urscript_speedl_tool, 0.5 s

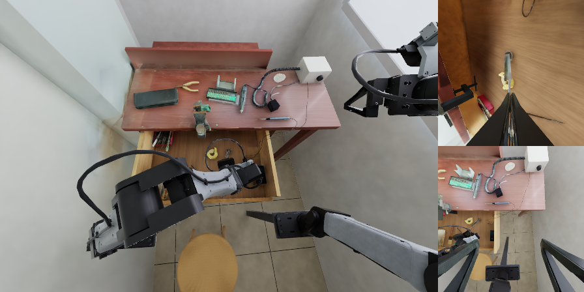R 354 256 215, 0 88 48, 100 -2 3, 98. L 47 641 184, -9 77 63, 24 63 -74, 4. Camera 574, 3 92 39, 100 -3 0

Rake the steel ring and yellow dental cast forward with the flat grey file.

speedl(in_tool([0.000, 0.000, 0.000, 0.00, 0.00, 0.00]), a=5) # right
rq_move(0) # right
speedl(in_tool([0.002, -0.007, -0.003, 0.04, 0.00, 0.00]), a=5) # left
rq_move(255) # left
